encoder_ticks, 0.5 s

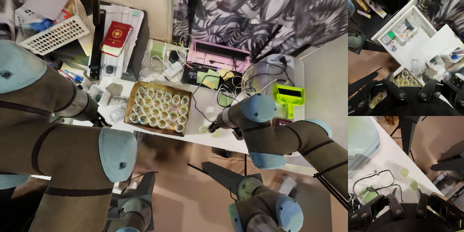R joints 96 -95 127 -123 -90 -20, 378 -131 112, 0 0 -100, -45 89 0, 62. L joints 76 -97 108 -100 -90 50, 447 335 241, -1 2 -100, 89 45 0, 88. Camera 324 127 722, 19 -11 -98, -14 -99 8
3139,968,3495,653,1019,1818,62,2915,942,3276,909,1027,2618,88

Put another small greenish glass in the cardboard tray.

3081,888,3604,622,1019,1760,62,2915,942,3276,909,1027,2618,88
